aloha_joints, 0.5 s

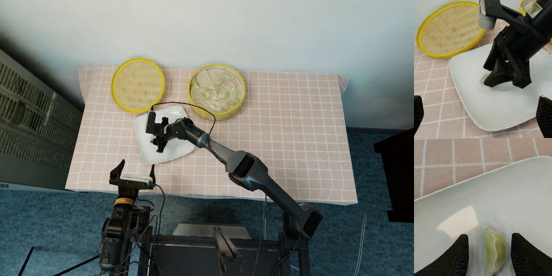R joints 55 153 -137 25 43 -45, 315 271 36, 9 65 -76, 100 -7 5, 37. L joints -4 -1 0 2 26 5, 172 290 138, 93 -2 -38, -8 -99 -15, 99. Camera 26 34 917, 32 1 -95, 4 -100 0
[-0.068, -0.011, 0.005, 0.032, 0.451, 0.081, 1.00, 0.967, 2.665, -2.386, 0.435, 0.757, -0.781, 0.37]

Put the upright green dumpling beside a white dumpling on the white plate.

[-0.068, -0.011, 0.005, 0.032, 0.451, 0.081, 1.00, 0.814, 2.325, -1.999, 0.328, 0.740, -0.459, 0.42]
